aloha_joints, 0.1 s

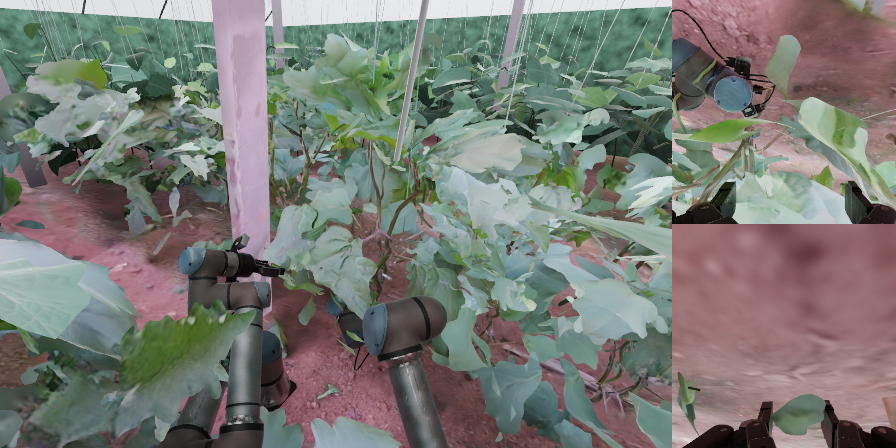R joints 143 -39 84 -151 -139 66, 506 185 36, 71 -32 -63, 36 93 -6, 42. L joints 130 -163 137 -111 -133 25, 149 435 420, 86 -17 -48, 13 98 -11, 88. Camera -542 -281 1079, 74 50 -45, 56 -83 0
[2.270, -2.852, 2.389, -1.942, -2.316, 0.437, 1.00, 2.495, -0.687, 1.472, -2.627, -2.425, 1.145, 0.48]

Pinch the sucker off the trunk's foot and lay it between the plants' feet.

[2.270, -2.852, 2.389, -1.942, -2.316, 0.437, 1.00, 2.460, -0.720, 1.506, -2.387, -2.485, 0.911, 0.48]
